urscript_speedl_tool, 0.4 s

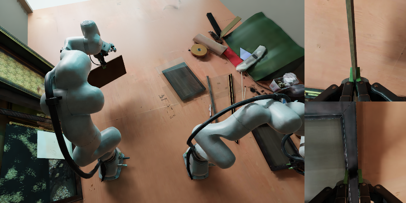R 978 1126 117, 1 100 -2, 17 -2 -98, 20. L -330 863 753, 0 100 0, 57 0 -82, 6. Camera 1168, 2 88 48, 100 -2 0

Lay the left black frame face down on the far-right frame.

speedl(in_tool([0.000, -0.001, 0.000, 0.00, 0.00, 0.00]), a=5) # right
rq_move(255) # right
speedl(in_tool([0.000, 0.000, 0.000, 0.00, 0.00, 0.00]), a=5) # left
rq_move(255) # left
